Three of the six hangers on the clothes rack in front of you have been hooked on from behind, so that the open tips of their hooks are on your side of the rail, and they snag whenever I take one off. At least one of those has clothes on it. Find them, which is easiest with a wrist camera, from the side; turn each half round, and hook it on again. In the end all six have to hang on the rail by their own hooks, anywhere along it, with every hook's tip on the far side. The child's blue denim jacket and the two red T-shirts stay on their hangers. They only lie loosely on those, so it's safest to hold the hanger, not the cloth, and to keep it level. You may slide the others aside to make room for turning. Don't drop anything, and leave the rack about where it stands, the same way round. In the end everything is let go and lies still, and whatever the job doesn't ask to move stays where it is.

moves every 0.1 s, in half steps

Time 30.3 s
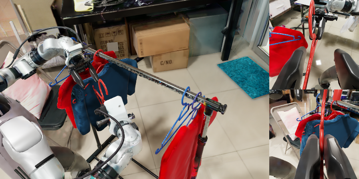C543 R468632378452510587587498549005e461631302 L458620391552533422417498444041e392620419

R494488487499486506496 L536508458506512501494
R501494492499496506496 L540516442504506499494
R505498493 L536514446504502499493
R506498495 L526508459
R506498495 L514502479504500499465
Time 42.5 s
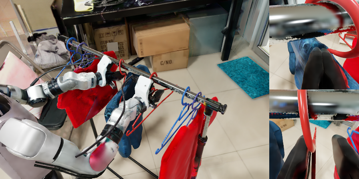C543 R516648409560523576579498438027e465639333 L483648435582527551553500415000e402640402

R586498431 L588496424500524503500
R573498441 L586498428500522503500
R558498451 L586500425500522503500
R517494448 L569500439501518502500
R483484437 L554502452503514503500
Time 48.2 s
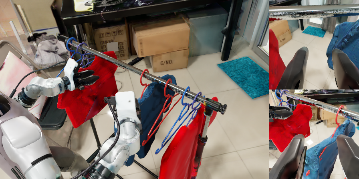C543 R486628377493522597600500507041e461623297 L450641432574521564565502424035e378651398

L399488597502474493500e436498497
L399498597501476494500e438496493
L395504605502478496500
L394508611503478497500
L412510594502482496500
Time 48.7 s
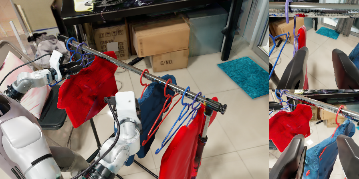C543 R486628377493522597600500507041e461623297 L429643453565520573575500434035e364649398

L429508575502486496500
L455502546503490497500
L473498527503492500500
L484496513
L488498510
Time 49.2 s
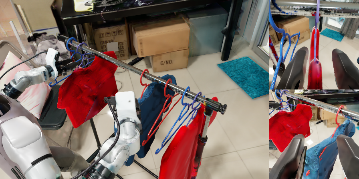C543 R486628377493522597600500507041e461623297 L424644459563519576577499437035e361648398

L488498510
L489498509
L489496506
L493498503
hold
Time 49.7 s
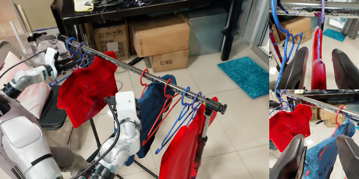C543 R486628377493522597600500507041e461623297 L422644460561519577578500438035e361648398

hold
hold
L517514517500502500495
L532528536500502500495
L542540549
L543544550
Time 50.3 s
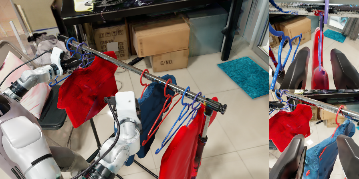C543 R486628377493522597600500507041e461623297 L427648467561518577578499438030e366648401

L533534538
L520524525
L512512508501500502469
L510504502500502500469
L509498498500502500484
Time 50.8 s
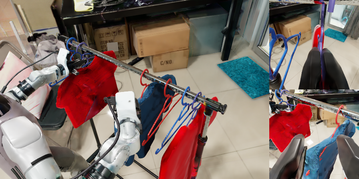C543 R486628377493522597600500507041e461623297 L430652471561519577578500438004e370648403

L506498501
L506498501
L506498501
L507478499
L512458498
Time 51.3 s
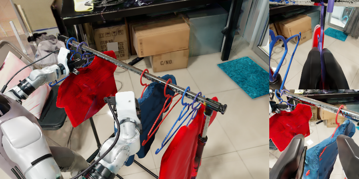C543 R486628377493522597600500507041e461623297 L431651471561521577578501438004e371647403

L528454487
L546454481503502495497
L551470474503500495497
L550482473
L532486482
